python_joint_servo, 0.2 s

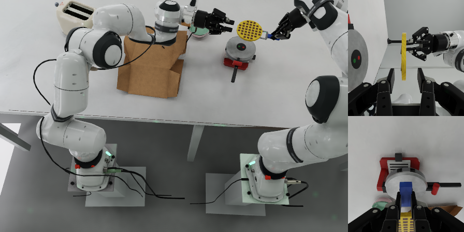R joints 0 -11 -8 -124 25 112 85, 507 -381 223, 8 39 -92, -98 22 1, 17. L joints -15 40 -28 -85 -86 116 34, 548 -191 222, -23 -97 1, 0 1 100, 41. Camera -313 19 1129, 41 2 -91, 6 -100 1
right.servo_j([-0.006, -0.197, -0.148, -2.161, 0.433, 1.951, 1.491])
right.gripper.move(0.017)
left.servo_j([-0.257, 0.706, -0.483, -1.481, -1.498, 2.020, 0.601])
left.gripper.move(0.041)

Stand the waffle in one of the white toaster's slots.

right.gripper.move(0.000)
left.servo_j([-0.287, 0.713, -0.498, -1.478, -1.533, 2.090, 0.630])
left.gripper.move(0.042)
